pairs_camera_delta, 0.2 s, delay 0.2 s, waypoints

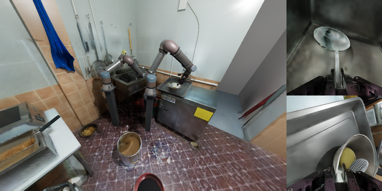R 521 -155 1270, -53 81 25, -75 -31 -59, 26. L -192 -193 1756, -58 81 11, -74 -57 35, 17. Camera 600, 1 -84 -54

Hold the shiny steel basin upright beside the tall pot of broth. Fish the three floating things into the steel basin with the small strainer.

R: position x=+4 y=-6 z=-2 rotation rx=+0.0 ry=+0.7 rz=+0.3 grip=-1 | L: position x=+1 y=-7 z=-4 rotation rx=+0.5 ry=+0.5 rz=+0.4 grip=+22
